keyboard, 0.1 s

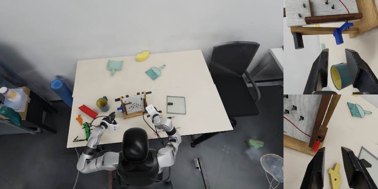R 47 981 428, -23 55 80, 83 -31 46, 25. L -204 966 376, 42 41 81, -10 91 -41, 26. Camera 1110, -2 88 48, 100 2 0

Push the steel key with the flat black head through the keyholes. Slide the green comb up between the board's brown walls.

R> d6 f3 w1 k2 q1 l3 x1 L> a2 r4 s2 k3 q2 j1
